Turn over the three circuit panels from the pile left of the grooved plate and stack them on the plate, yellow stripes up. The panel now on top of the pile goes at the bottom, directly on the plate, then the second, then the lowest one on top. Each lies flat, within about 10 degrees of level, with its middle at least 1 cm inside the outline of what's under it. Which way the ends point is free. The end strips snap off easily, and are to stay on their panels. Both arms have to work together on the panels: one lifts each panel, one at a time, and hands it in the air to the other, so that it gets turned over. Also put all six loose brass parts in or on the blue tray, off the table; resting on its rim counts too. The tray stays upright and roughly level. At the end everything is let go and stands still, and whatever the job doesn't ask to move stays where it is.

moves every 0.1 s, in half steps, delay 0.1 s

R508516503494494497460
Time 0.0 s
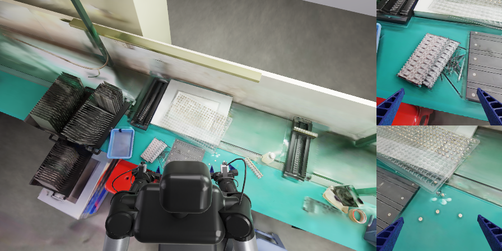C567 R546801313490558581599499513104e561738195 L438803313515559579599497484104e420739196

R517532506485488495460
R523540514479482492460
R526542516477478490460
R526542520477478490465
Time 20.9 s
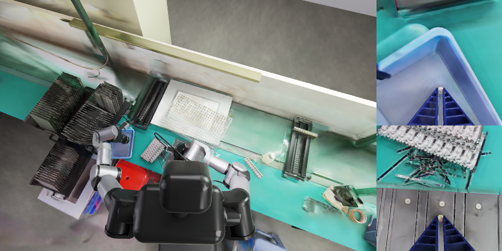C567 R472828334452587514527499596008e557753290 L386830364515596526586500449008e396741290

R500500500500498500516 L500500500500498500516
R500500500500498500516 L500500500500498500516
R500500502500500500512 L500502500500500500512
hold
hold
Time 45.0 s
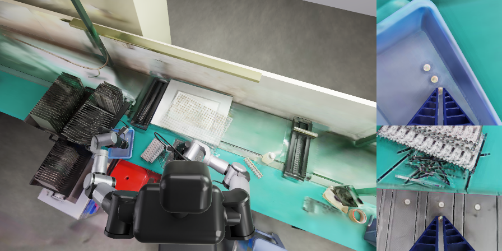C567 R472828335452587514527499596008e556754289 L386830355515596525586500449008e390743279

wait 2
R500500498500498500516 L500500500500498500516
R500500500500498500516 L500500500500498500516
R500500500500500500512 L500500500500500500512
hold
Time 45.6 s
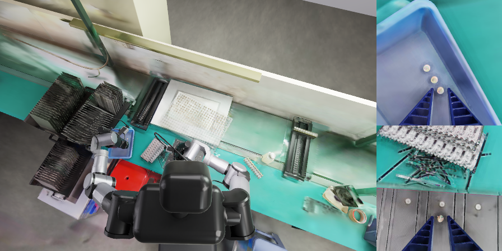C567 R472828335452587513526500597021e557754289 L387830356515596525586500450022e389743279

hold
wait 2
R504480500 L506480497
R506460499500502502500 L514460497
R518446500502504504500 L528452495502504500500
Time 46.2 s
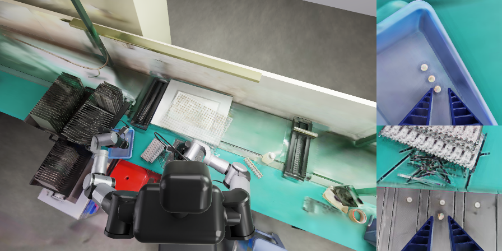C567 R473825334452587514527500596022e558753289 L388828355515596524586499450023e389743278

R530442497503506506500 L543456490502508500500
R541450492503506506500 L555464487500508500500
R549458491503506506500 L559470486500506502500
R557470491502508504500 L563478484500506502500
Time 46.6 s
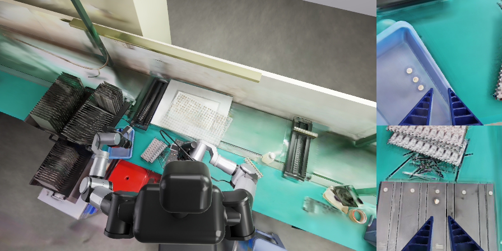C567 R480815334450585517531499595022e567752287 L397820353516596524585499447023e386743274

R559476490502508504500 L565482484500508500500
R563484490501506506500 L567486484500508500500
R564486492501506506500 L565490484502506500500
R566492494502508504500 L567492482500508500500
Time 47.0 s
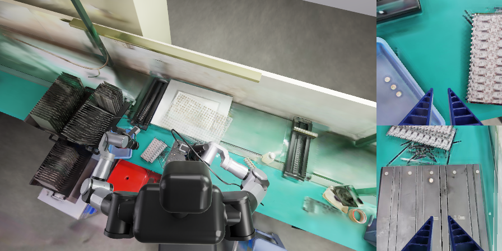C567 R493811332448583521536499593022e580749280 L410816350517596524582500443023e387745272

R564494492503508506500 L567494482500508500500
R566500492503506506500 L569494485502506500500
R566502494502506504500 L569496483500506500500
R566506494502508504500 L569498481500506500500
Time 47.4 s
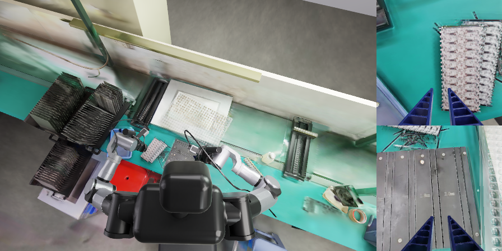C567 R507810331446580525541498591022e591745271 L424815346518596523580500440023e390748272

R566508494502508504500e535478448 L567498486500506500500
R568510494500508504500 L567500484500508500500
R566512496501508506500 L567500486500508500500
R568518500502508504500 L569504483500506500500
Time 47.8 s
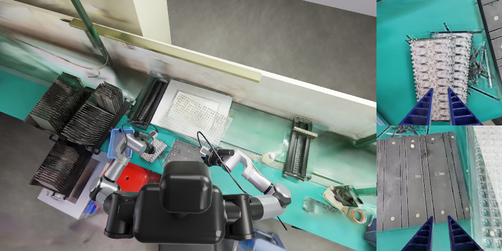C567 R520811329445578529545499589022e599739262 L438815343519596522577500437023e395751273

R570520499502508504500 L569504483502506500500
R568522500500508504500 L569506481500506500500
R568526502500510502500 L567508484500506500500
R563530506502510504500 L567510484500508500500
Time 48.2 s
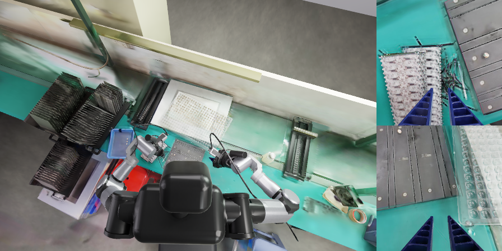C567 R534815329444575534550499587022e604734255 L452817340519596522575500434023e401754275

R561534508502508504500 L565512484500506500500
R541522506 L537506490
R525524514500506502500 L529510491500504500500
R516528521500504504500 L533512491
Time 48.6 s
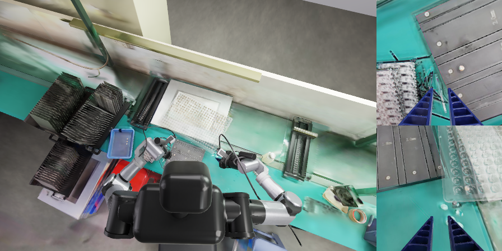C567 R543821331443574537554499584022e605733253 L462819337520596521572500431023e407757276

R518532520500506502500 L539514490
R509518513 L522508496500502500500
R497512510 L514510497
R487510515 L514514497
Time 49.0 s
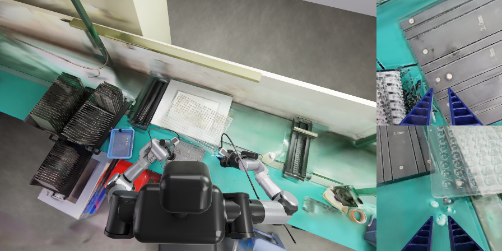C567 R546825334444573539556500583022e602736254 L468821335521596521571500430023e411759277

R487512513 L514514495
R491510509500502502500 L510512497
R493508507 L508510497500502500500
R493506507 L508508497
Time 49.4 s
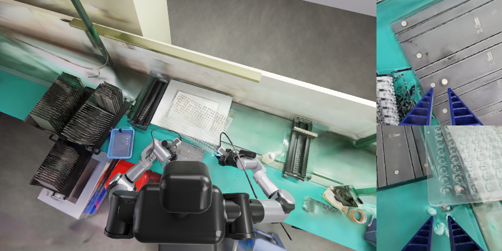C567 R544827336443573539557500582022e601739256 L471823335521596521571500430023e412759277

R493506509 L506508497
R493508509 L508508499
R495506507 L506508497
R496504504e503496510 L504504500
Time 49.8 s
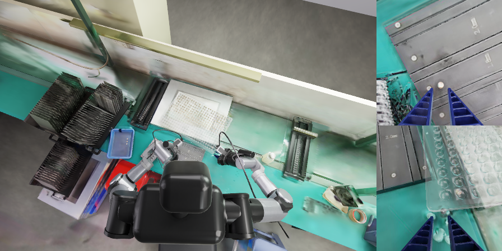C567 R542829337443572540557500582022e599740257 L472825334521596521570500429023e414760277

Re505494508
hold
hold
hold
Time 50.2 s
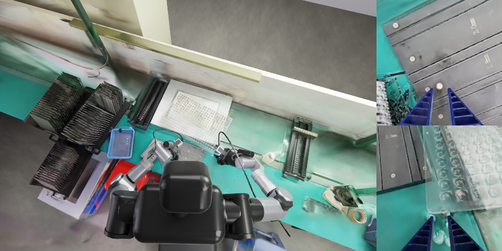C567 R542829338443572539557500582022e599740258 L473825334521596521570500429023e414760277

hold
R498502504 L500504500
R497506506 L500508502
R493508507 L500510502
R493508507 L500510500
R493506507502500500500 L500508500
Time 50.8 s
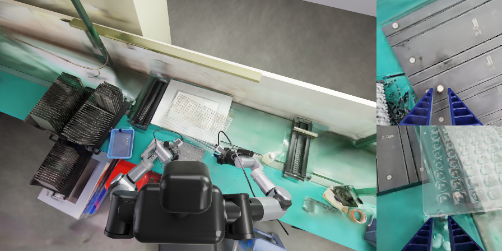C567 R541830339443572540557500582022e599741259 L473827335521596521570500429023e414760277

R495506507 L500508502
R496506502 L500506500
hold
hold
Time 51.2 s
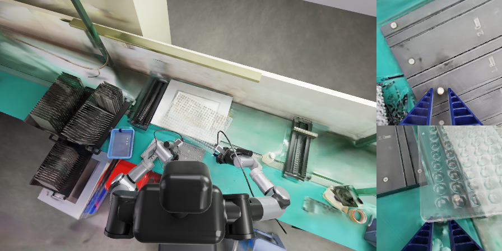C567 R540831340444572540558499582022e598742260 L473828335521596521570500429023e415760277

hold
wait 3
R500500500500500500478 L500500500498500500477
R500500500500500500478 L500500500498500500477
R500500500500500500491 L500500500500500500490
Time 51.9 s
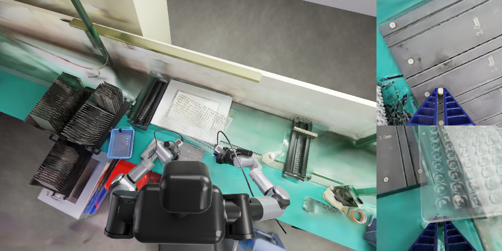C567 R540831340443572540557499582009e598742260 L473828335521596520570500429009e415760277

R500500500500500500494 L500500500500500500493
R500500500500500500494 L500500500500500500493
R500500500500500500494 L500500500500500500493
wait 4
R509492485 L488482503
R517486470 L474466506
R516478456500496500494 L455464512500496500493
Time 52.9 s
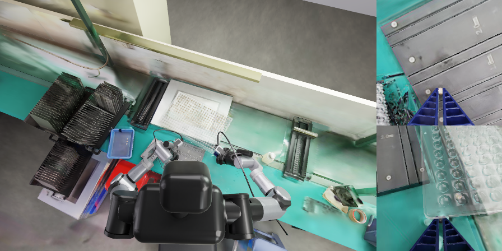C567 R541830338443572540557499582007e599741258 L472826335521596520570499429008e413759277

R505472449500492502494 L445470513500494500493
R484472455500492502494 L435476512500494502493
R466472461498494500494 L435480512500494500493
R447476473500492500494 L435484512500494500493
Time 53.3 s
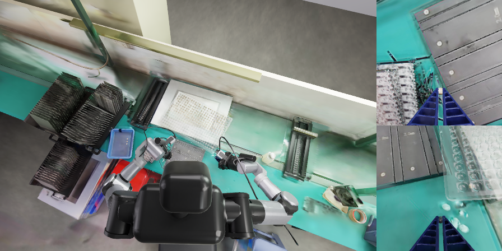C567 R541825329442572538554499584007e603736253 L460820337520596520573499431008e406757276

R442480481500492502494 L433486512502494500493
R437484488500492502494 L433488512502494500493
R437486494500492500494 L433490512500492500493
R434488498500492502494 L433490512500492500493
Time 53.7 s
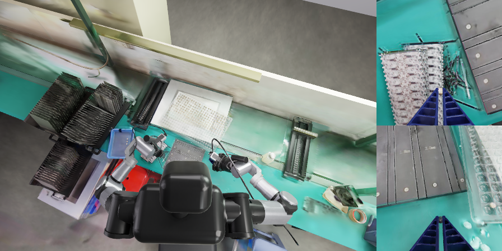C567 R530822326440572535549499587007e602737253 L447818340520596522575500434008e398753273

R436490502500492502494 L431494513500494500493
R438494502500492500494 L429496513500494500493
R436494504500492500494 L429496513500492500493
R436494506500492502494 L431498513498492500493
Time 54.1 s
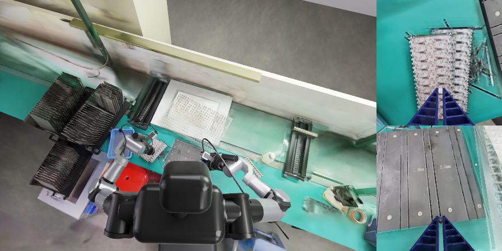C567 R517821326438572531544499590007e597743257 L433816343519595523578500437008e392750271

R438494508500492502494 L431500513498494502493
R440498508498492500494 L429502513500494502493
R439500510500492500494 L431502511500492500493
R441502512500492500494 L431504511500492500493
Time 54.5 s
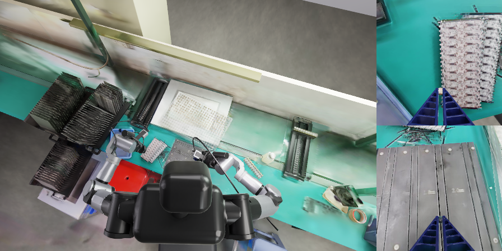C567 R505820328436572528540500592007e591748262 L421816345518596523580500440008e388747270

R441504510498492500494 L431506513500494500493
R441504512500494500494 L429510511498494500493
R441504512500494498494 L429512511500492500493
R443508509500492498494 L433514512500492500493
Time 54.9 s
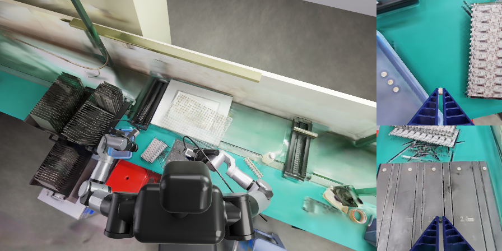C567 R491821330435572524534499594007e582753269 L405818348517596524582500443008e385744269

R443508513500492500494 L435518510498492500493
R469508507 L461510508
R473508507500496500494 L467512507
R466512505 L465518509502496500493
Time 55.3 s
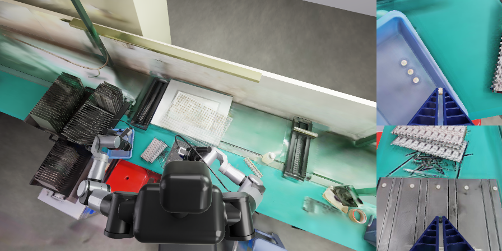C567 R482822332434572522530499595007e575756274 L395821349516596524585500447008e385742270

R465508507500496500494 L464520505500494500493
R482506506 L482512504
R488508503 L490512505
R486512501 L492518503
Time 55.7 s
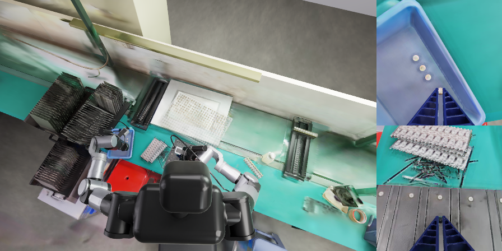C567 R476824334434572520528499596007e569757277 L389824351515596525585500448008e385742272

R486512503500498500494 L492518499
R490510503 L494514501
R492508501 L496512502500498498493
R492508501 L496510502
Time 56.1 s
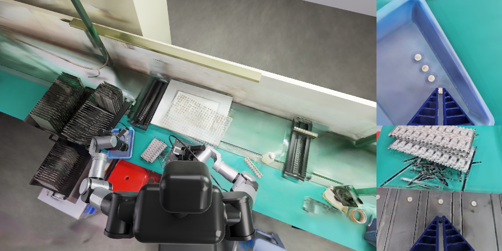C567 R474826334433572520527499596007e567757278 L388828351515596525586500448008e386743273

R492506503 L496510502
R492506503498498500494 L496510502
R492506501 L498510500
R496504500 L498504500
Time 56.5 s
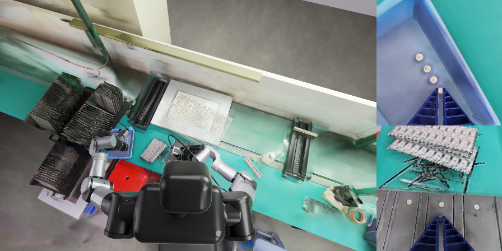C567 R472828335433572519526500596007e565757279 L387830351515596525586499449008e387743274

hold
hold
hold
R500498500500500500514 L500498502500498500516
R500498500500500500509 L500500500500498500516
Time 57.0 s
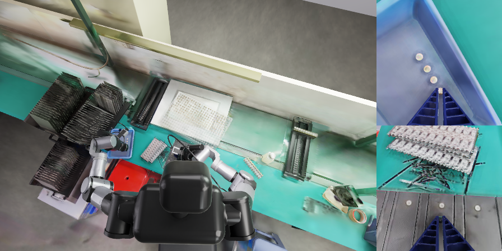C567 R472828335433572518526500596008e565757279 L387830351516596525586499449010e387744274

R500500500500500500506 L500500500500500500511
hold
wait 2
R510486495502504502500 L506480499
R519472490504506504500 L514460497
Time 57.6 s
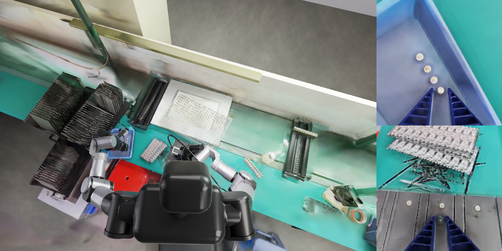C567 R472827334433572519527499596016e566758278 L387830351516596525586499449023e387743274

R536472482507514507500 L530452495502504502500
R548476477509520509500 L545456492502506502500
R553484471507522509500 L555464491500508500500
R552486473509524511500 L559470488500508500500
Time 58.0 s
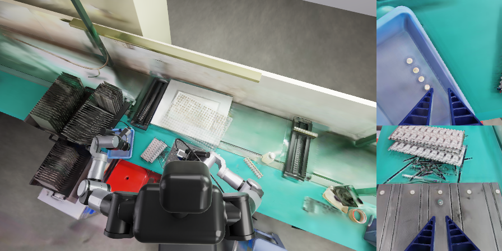C567 R480822331433567530537496593016e574758267 L394821350516596525585499448023e385743271

R556492475509524511500 L561478486500506500500
R558494474507524509500 L563484486500506500500
R560496478509524509500 L567488488500508500500
R558498478509524511500 L569490485500508500500
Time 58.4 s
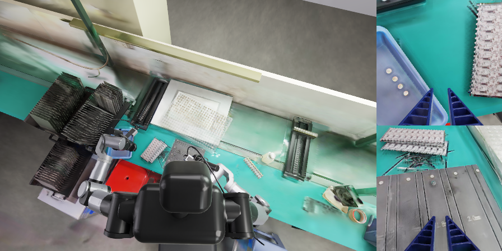C567 R492820327434559547553493584016e580757248 L407817347517596524583499444023e385744269

R562502480509524509500 L569492485500506500500
R563502484509524509500 L567492488500506500500
R565504484509524509500 L567494488502508500500
R567508486509524507500 L569496487502508500500
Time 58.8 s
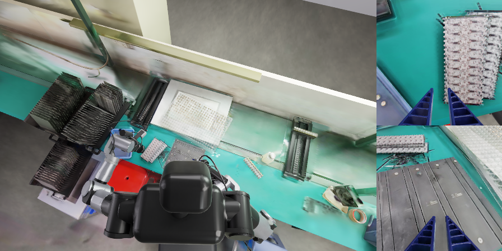C567 R502820324438551560566492575016e582754233 L419815345518596523581499441023e388746270

R565510490507524507500 L569498485500506500500
R566508494507524509500 L569498487500506500500
R564510498509524509500 L569500487500506500500
R566514500509524509500 L567502488500506500500
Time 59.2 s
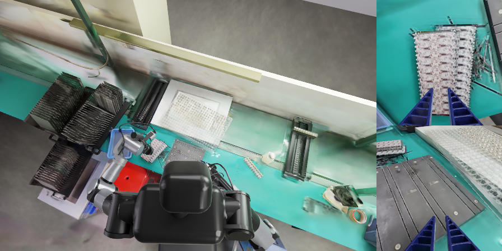C567 R517820322448541575580492560016e581750223 L434815342519596522578499438023e393750271

R563514506507524509500 L567504488500508500500
R563516512507524509500 L567504488500508500500
R558516521509524509500 L567506488
R555518529509524509500 L567508486500506500500
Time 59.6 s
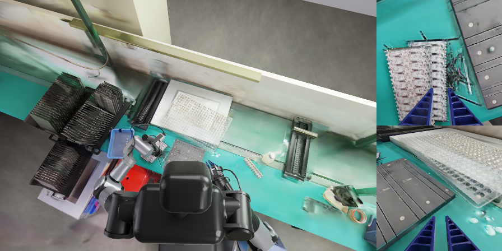C567 R529823324459532585589495545016e579751221 L448816339519596521575499434023e399753274

R546516540509524509500 L567510486500508500500
R541516546509524509500 L567512488502506500500
R523510530505514506500 L537508492
R513510527502506502500e481516516 L531510491498502500500
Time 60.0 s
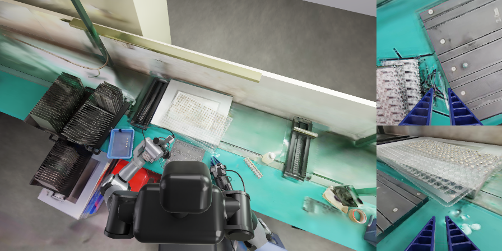C567 R538826332472524593596499530016e574755225 L461818337520596521573500431023e406757276

R511510533502506502500e482518522 L536512495500502500500
R514510537502506502500 L539514490
R508506521 L520508496500502500500
R504504518 L514510497
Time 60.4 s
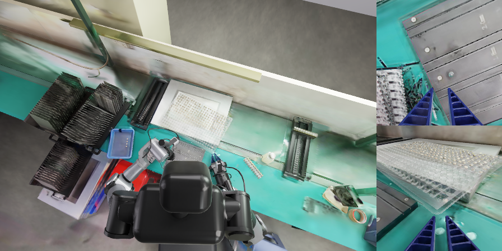C567 R539828338475522594597499526016e572758229 L468821335521596521571500430023e410758277

R500506520 L514514499
R500504520 L516516496
R499506514 L512512497
R501506512 L510508497500502500500
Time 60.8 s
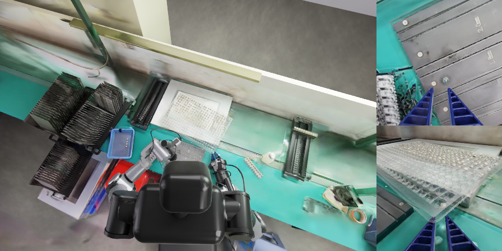C567 R539828341475522594597499526016e571759232 L470823335521596521571500430023e412759277

R501504512 L508508499
R499502510 L508508499
R499504510 L508508499
R501504510 L506508499
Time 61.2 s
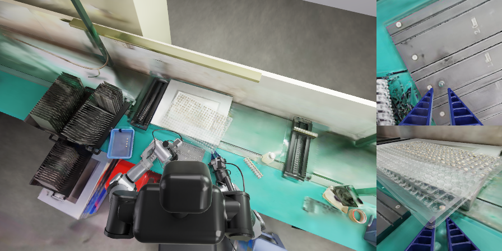C567 R539829344475522594597499526016e571760234 L472825334521596520570499429023e413759277

R501502506 L504504500
hold
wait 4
R497502510 L500504502
R496504518 L500508502
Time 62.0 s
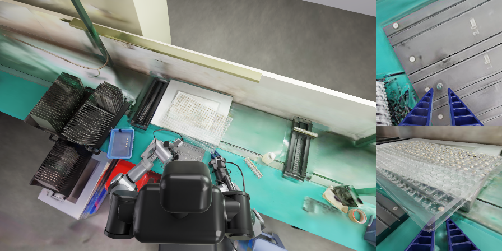C567 R539830345475522594597500526016e570761235 L473826334521596520570500429023e414760277

R496504520 L500508502
R498504516 L502508500
R497502514 L502506500
R497502512 L500504500
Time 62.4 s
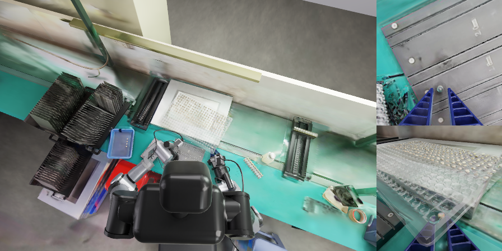C567 R538830349475522594597500526016e569762239 L473827335521596520571500429023e414760277

R499502510 L500504502
R499504510 L500506502
R497502510 L500506502
R499500506
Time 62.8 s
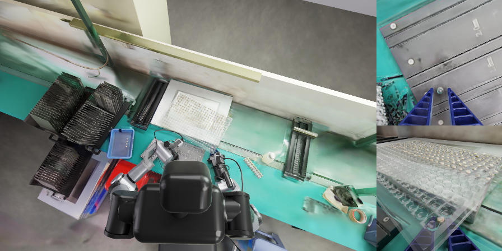C567 R538831351475522594597500526016e569762241 L473828335521596520571499429023e415760277

hold
hold
hold
hold
R500500500500500500484 L500500500500500500478
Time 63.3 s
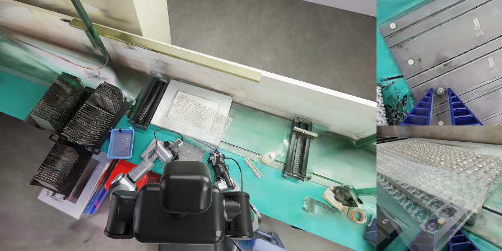C567 R538831351475522594597500526016e569762241 L473828335521596520570500429023e415760277

R500500500500500500484 L500500500500500500478
R500500500500500500492 L500500500500500500490
R500500500500500500492 L500500500500500500493
R500500500500500500492 L500500500500500500493
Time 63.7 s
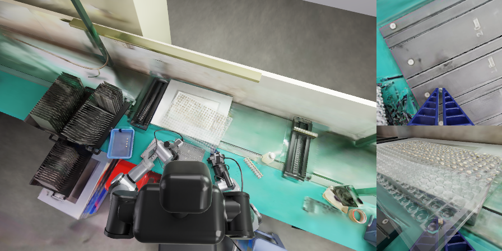C567 R538831351475522594597500526008e569762240 L473828335521596520570500429008e414760277

L500500500500500500493
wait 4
R504494482 L490484501
R508488461 L478470502
R511488443 L461466508500496500493
R510484439 L448470507
R506482435500498498492 L440476508500494500493
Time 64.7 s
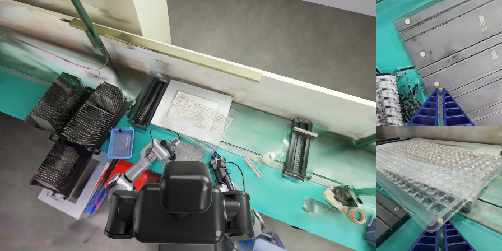C567 R539829343475522594597500526008e571760234 L468823336521596520571499430008e410758277

R502482436502494498492 L440480508500494500493
R492484434502490500492 L438484506500494500493
R484486433500486500492 L438486508
R472486438498484500492 L438488508500494500493
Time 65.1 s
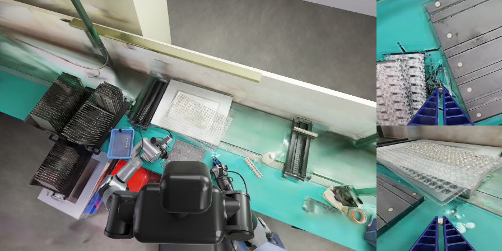C567 R539826331471522593596499529008e575755225 L457819337520596521574499432008e403756275

R462486443500486500492 L438488508500494500493
R449486455500486500492 L436490508500494500493
R444488461500484500492 L436492508500494500493
R439488476500484500492 L436494508500494500493
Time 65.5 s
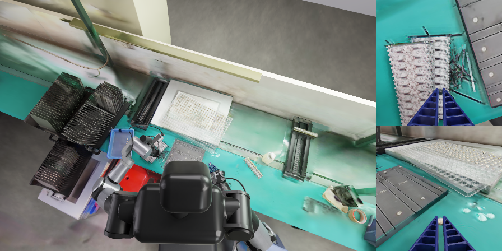C567 R532823320462522590592500539008e578751220 L444817339519596522576499435008e396753272

R436492484500486500492 L436496508500494500493
R431492497500486500492 L434498508500494500493
R430492503502484500492 L434498506500494500493
R433490510502484500492 L434500506500492500493
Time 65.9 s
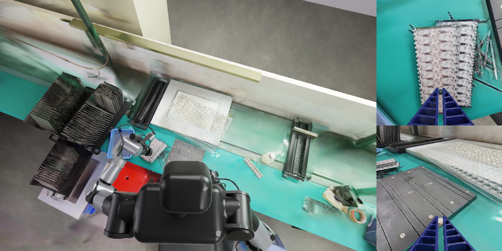C567 R517821317451523584586500550008e578752221 L430816341519595523578500438008e390749269

R433494512500486500492 L434500508500492500493
R431494519502486500492 L434502508498494500493
R434496520502484500492 L434504508498494500493
R436498524500484500492 L434506506500494502493
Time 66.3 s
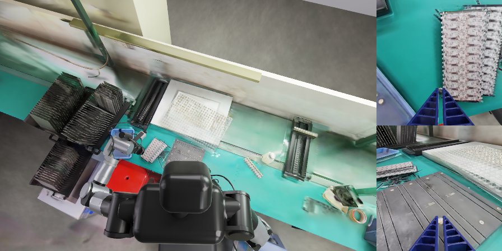C567 R503820320442522579581500559008e576755227 L417816343518596523581499441008e386745267

R436500524500486500492 L434508506500494502493
R436502526502486500492 L436510506500492500493
R438504526500484500492 L436512506500492500493
R441506530500484498492 L438516506498494500493
